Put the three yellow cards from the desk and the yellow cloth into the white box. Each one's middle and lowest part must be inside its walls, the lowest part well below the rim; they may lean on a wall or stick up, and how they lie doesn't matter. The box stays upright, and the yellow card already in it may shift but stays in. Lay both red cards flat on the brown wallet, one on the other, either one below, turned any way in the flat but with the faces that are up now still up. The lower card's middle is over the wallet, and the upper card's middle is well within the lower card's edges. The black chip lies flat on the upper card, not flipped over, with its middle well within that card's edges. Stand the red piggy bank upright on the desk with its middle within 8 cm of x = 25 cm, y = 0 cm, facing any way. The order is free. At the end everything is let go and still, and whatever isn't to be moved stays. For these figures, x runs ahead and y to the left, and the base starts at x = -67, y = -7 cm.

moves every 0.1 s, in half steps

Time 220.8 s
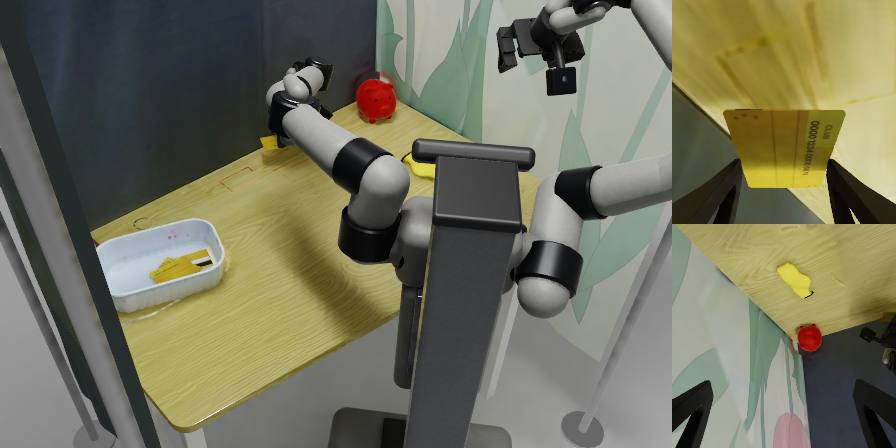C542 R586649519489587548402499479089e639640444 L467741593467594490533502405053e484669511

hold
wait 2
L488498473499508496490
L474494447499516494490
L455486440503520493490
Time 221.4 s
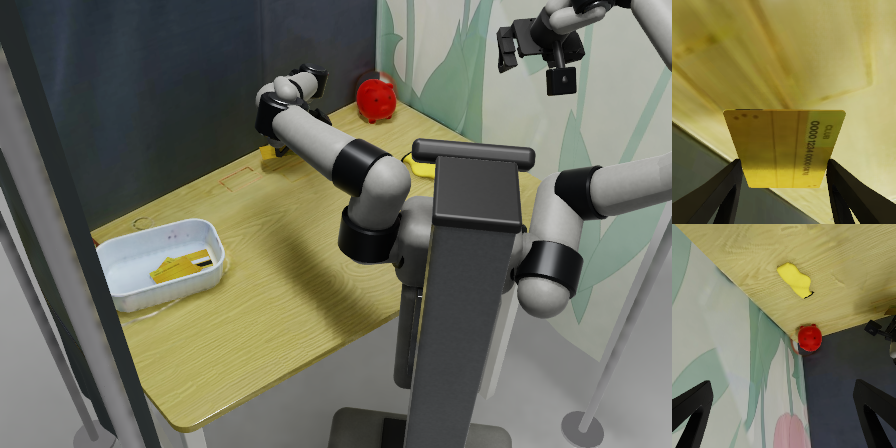C542 R586649519489587548402499479089e639640444 L465743585470595490525498403053e478666505

L452474444507518495490
L460478443505520493490
L464484443503520493490
L462482443505520493490
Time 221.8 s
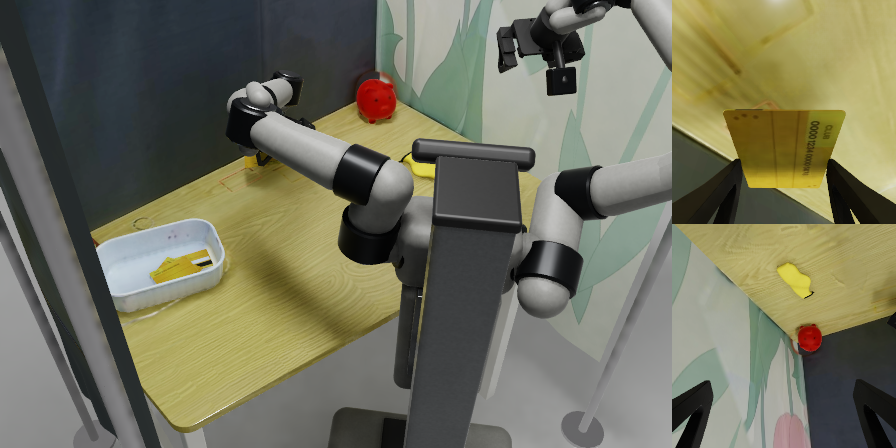C542 R586649519489587548402499479089e639640444 L458741574472596495514499401053e469660492

L463484441505520493490
L464482443503518493490
L462482443503520493490
L462482445503522493490
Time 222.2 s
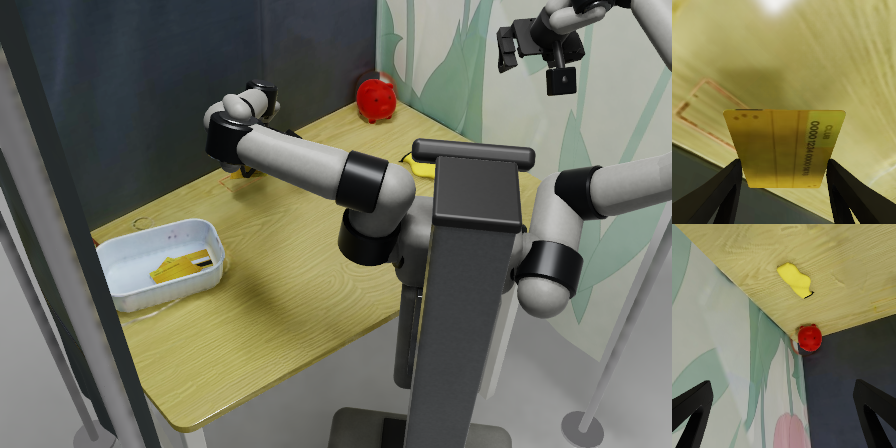C542 R586649519489587548402499479089e639640444 L451739560478598499498498400053e463657475

L460482443503520495490
L462484443503520495490
L464484443503520493490
L462484443503520495490
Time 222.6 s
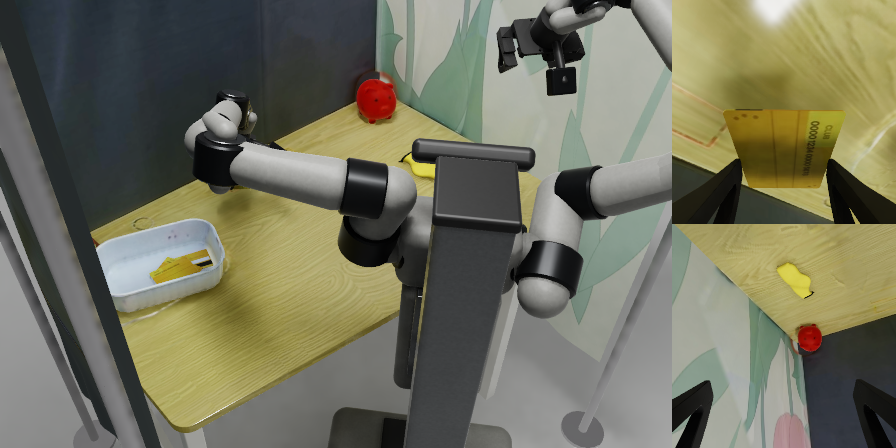C542 R586649519489587548402499479089e639640444 L444737547483599502484499401053e460657461

L461484441503520495490
L465486440501520494490
L463486441501520496490
L461486439501520496490
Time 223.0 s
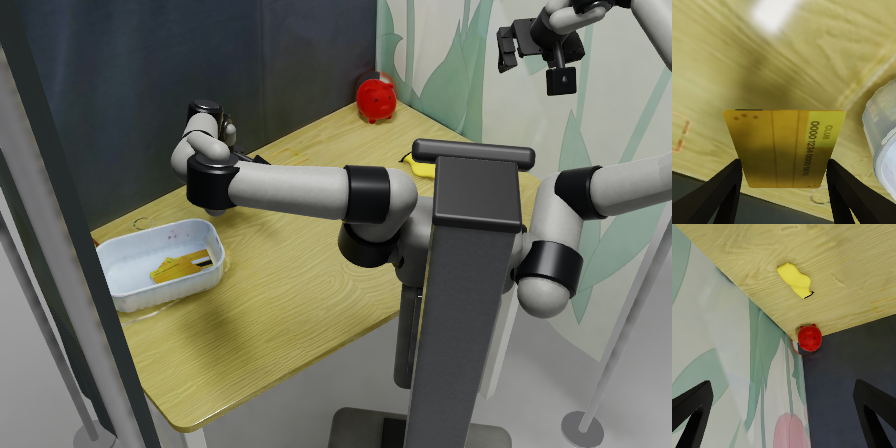C542 R586649519489587548402499479089e639640444 L440736536488599503471499404053e459658450

L455486438501518496490
L453488438499518496490
L457490439499518496490
L457492439499518496490
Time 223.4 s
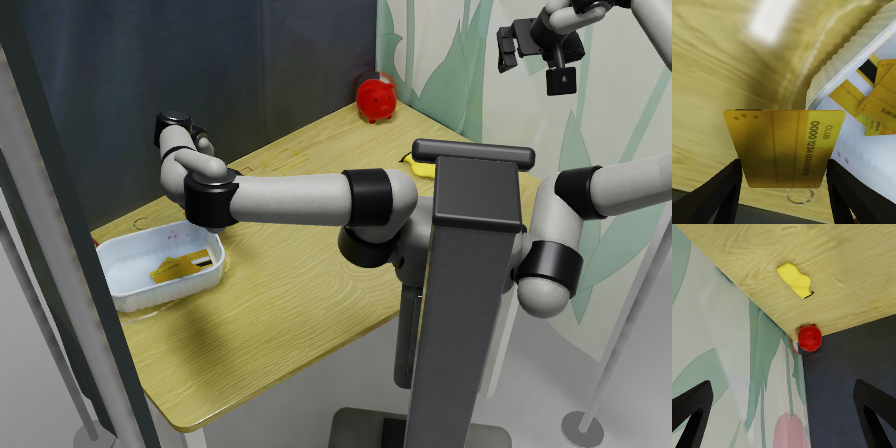C542 R586649519489587548402499479089e639640444 L432735521493600502456499410053e459660442

L457490437501518496490
L459490437499518496490
L459492437499518496490
L459494439497520496490
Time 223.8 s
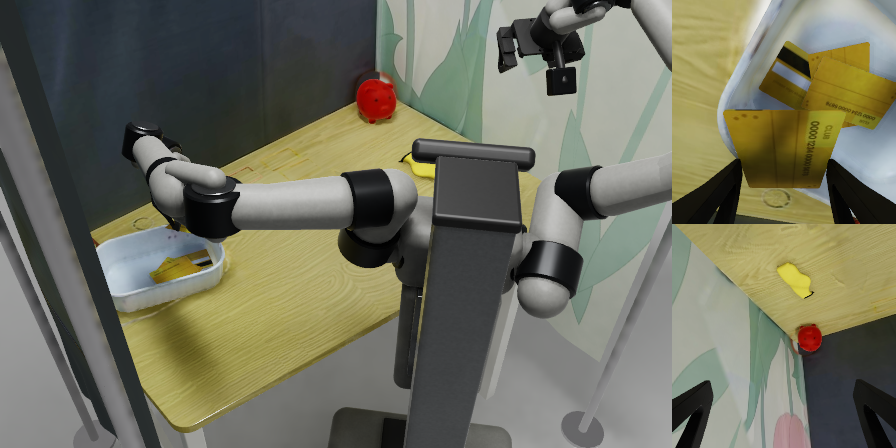C542 R586649519489587548402499479089e639640444 L425734509497600502444500417053e460661438

L459496437497520496490
L466518448497516496490
L473538455497512496490
L483556468498510498490
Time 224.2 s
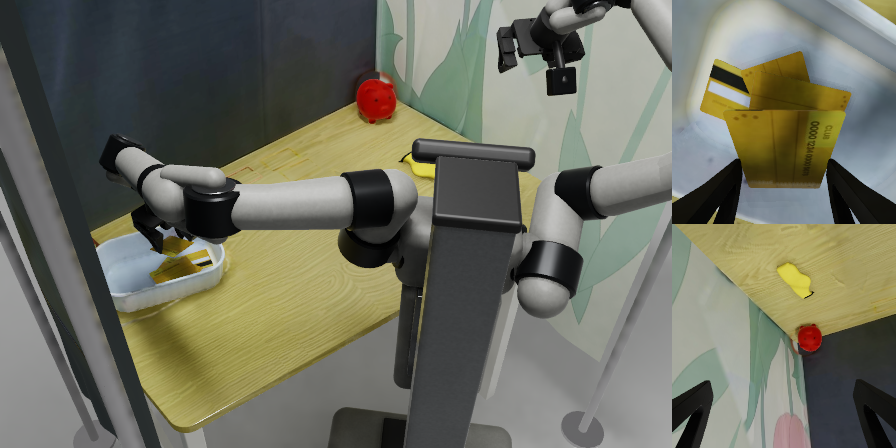C542 R586649519489587548402499479089e639640444 L420739498500600500437500422053e460661438

L490558487500508500490
L492542499
L497522505
L497506507500500502514
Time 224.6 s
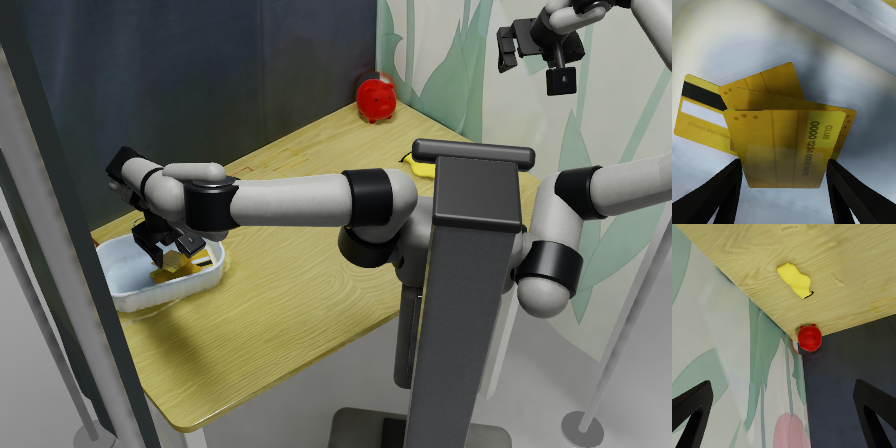C542 R586649519489587548402499479089e639640444 L419748497501600501435501424054e459661441

L496498503498500500514
L496484503500500500511
L496476503
L496458501
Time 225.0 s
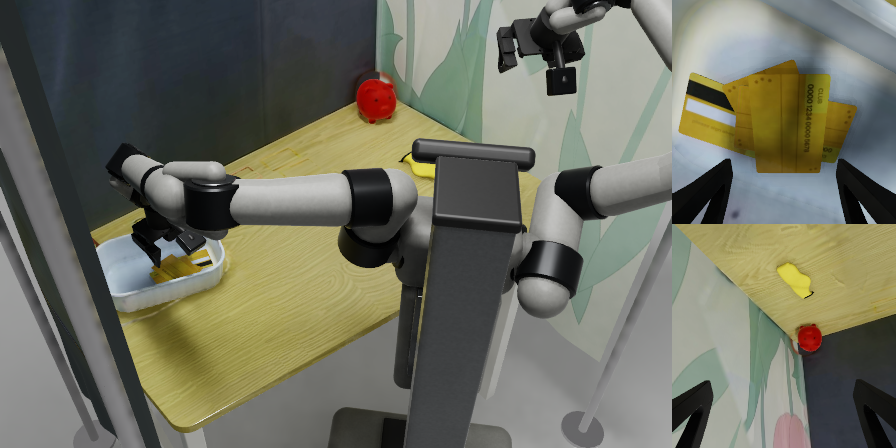C542 R586649519489587548402499479089e639640444 L419746497501600500434500425066e459661441

L496446499
L494436499
L496434499
L496458499
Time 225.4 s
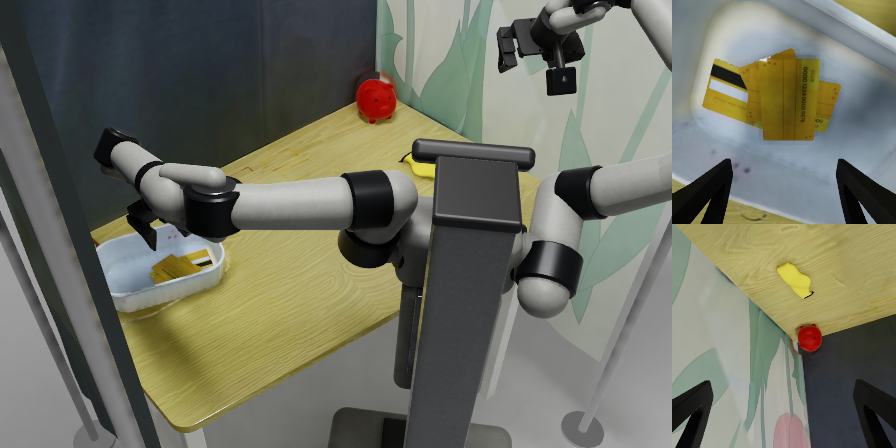C542 R586649519489587548402499479089e639640444 L419734498500600500434501425066e460661438

L495486497
L497498492
L497498494
L497498496
L497498496
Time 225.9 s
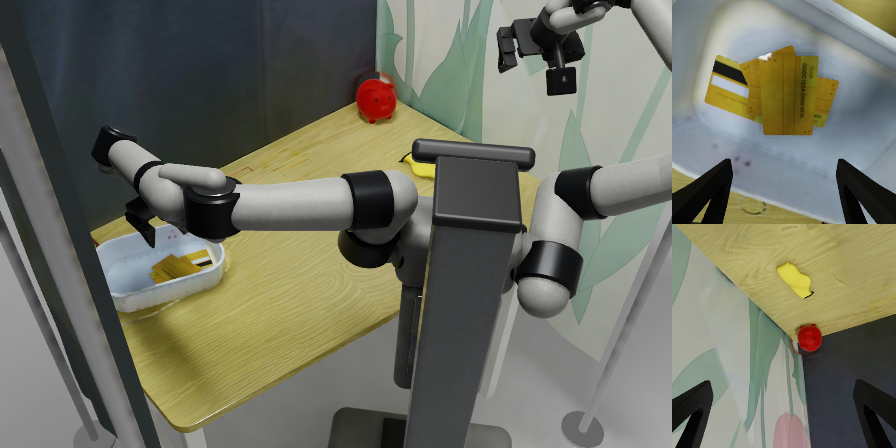C542 R586649519489587548402499479089e639640444 L418733498500600501435501424066e460661438

L498498498
hold
hold
L521498519500502500522
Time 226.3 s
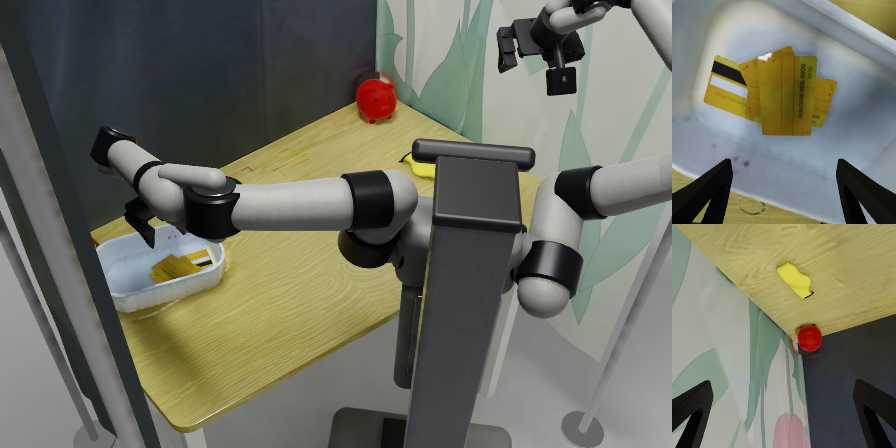C542 R586649519489587548402499479089e639640444 L418733497501600501435501424066e460661438

L542498539500500500522
L556500553500500500513
L554500551
L553502549
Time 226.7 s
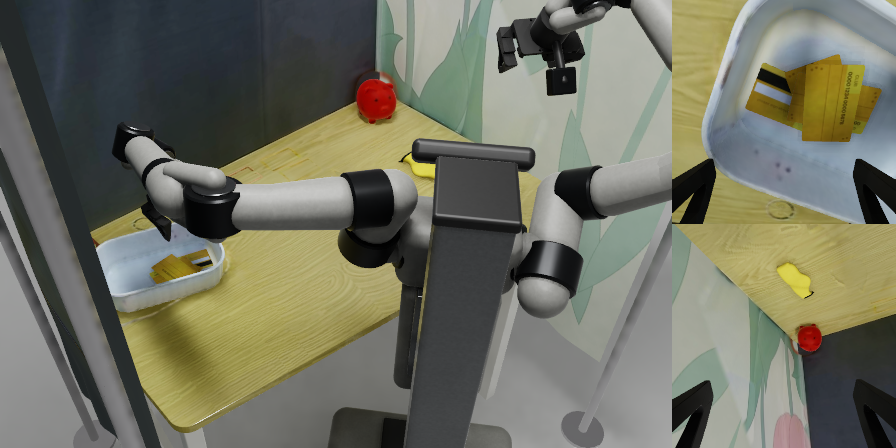C542 R586649519489587548402499479089e639640444 L427733505501600500435501424087e460661438

L554500551
L556498553
L556498553
L558500552
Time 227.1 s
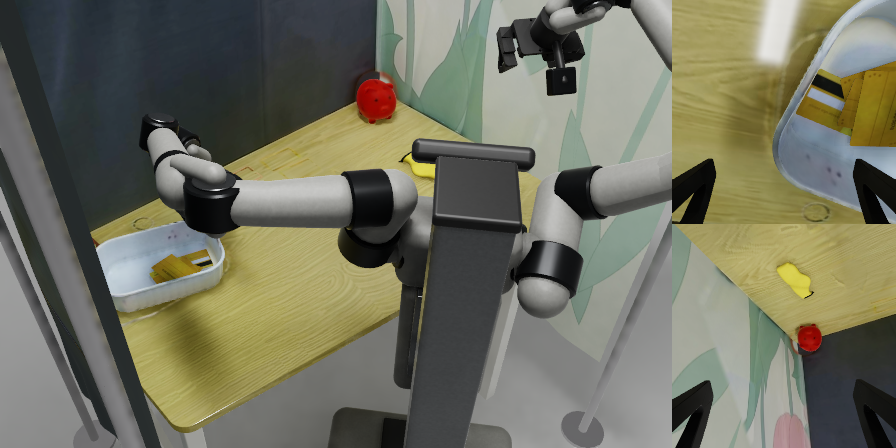C542 R586649519489587548402499479089e639640444 L438733516501600501436501424087e459660441

L556500553
L558500552
L558500550
L562500550
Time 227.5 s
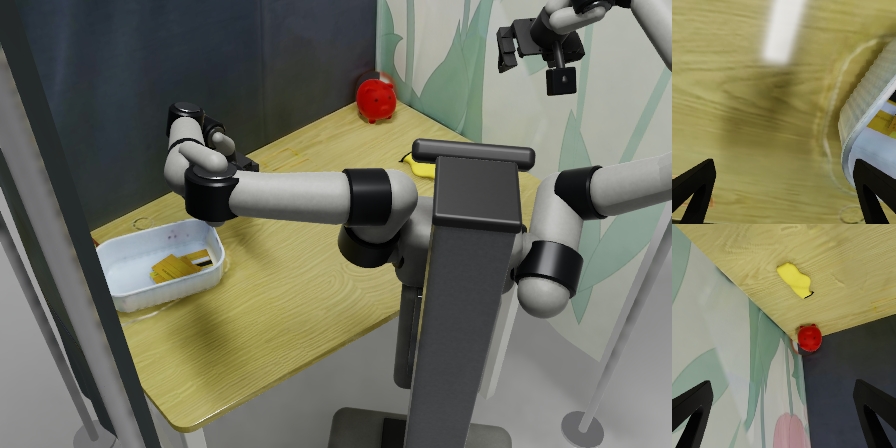C542 R586649519489587548402499479089e639640444 L448733525501600501436501423087e459659446

L559500548
L563500548
L563500546
L567500543
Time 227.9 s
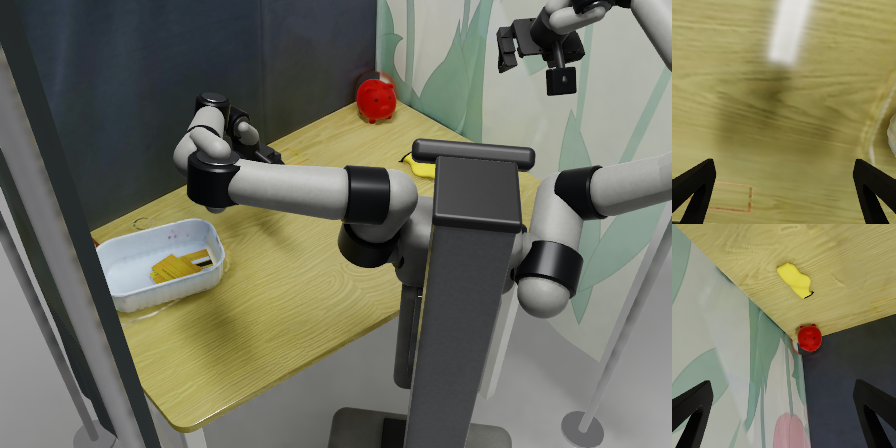C542 R586649519489587548402499479089e639640444 L459733535501600501436501423087e459657452

L566500541
L568500539
L570500537
L573500532
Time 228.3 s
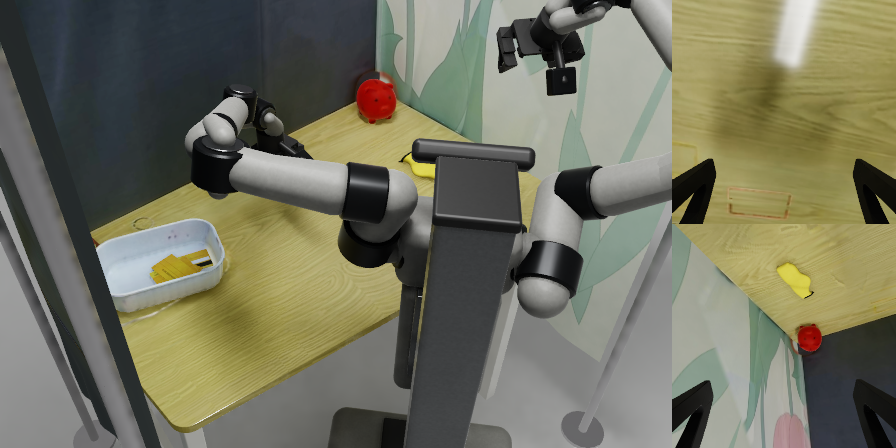C542 R586649519489587548402499479089e639640444 L471733542501600501436501423087e460656459

L573500530
L574500526
L574500526
L576500524
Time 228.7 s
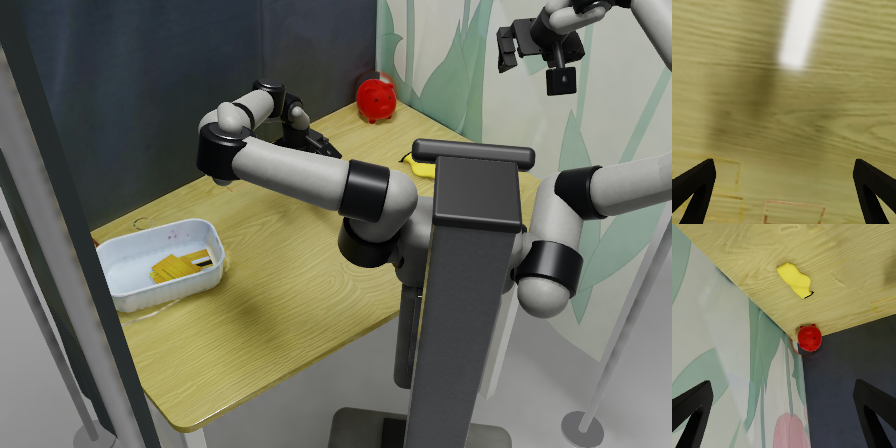C542 R586649519489587548402499479089e639640444 L485734548501600501436501423087e462655466

L576500522
L575500520
L575502520
L576502522e508504545
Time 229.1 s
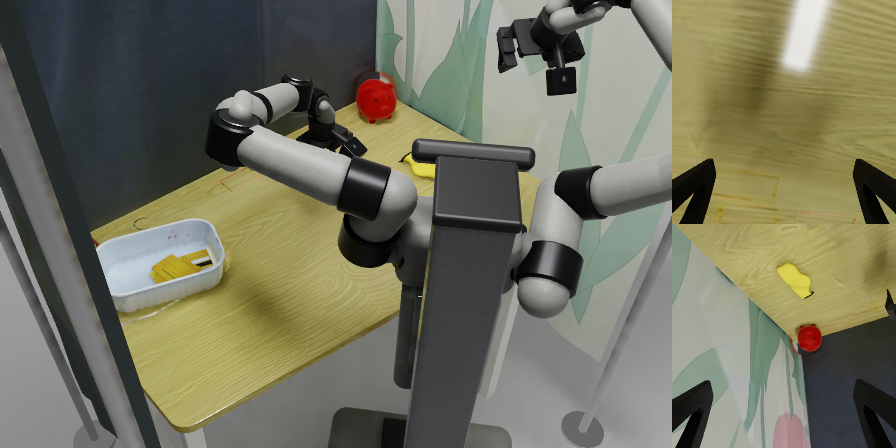C542 R586649519489587548402499479089e639640444 L498733554501600502436502423087e464654474

L577502519e511506547
L573506516
L571508514
L577502519
